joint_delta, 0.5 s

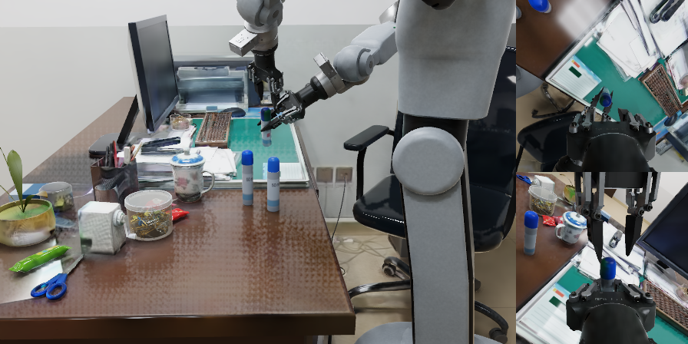R joints -15 34 -66 127 50 -32 41, 445 -65 138, 75 36 -55, 63 -63 46, 23. L joints -60 -70 118 -112 109 -3 -13, 422 -46 211, 14 -51 -85, 90 -29 32, 46. Camera -62 1186 488, 36 -87 -34, -92 -38 -1

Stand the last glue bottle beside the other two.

R502534483503537569478477 L403560510463498486425500
